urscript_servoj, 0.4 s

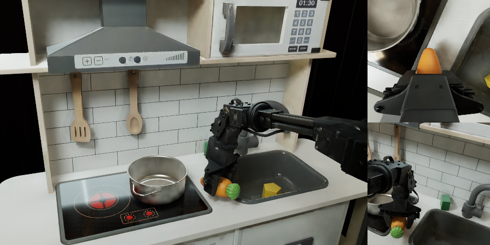R joints 0 0 14 2 69 -22, 308 6 39, 11 6 -99, 35 -93 -1, 37. Camera -184 328 418, 83 -40 -39, -42 -90 4
servoj([0.0033, 0.0066, 0.2471, 0.0398, 1.2057, -0.3764])
rq_move(68)

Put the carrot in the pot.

servoj([0.0069, -0.0501, 0.1551, 0.0309, 1.3114, -0.3523])
rq_move(255)
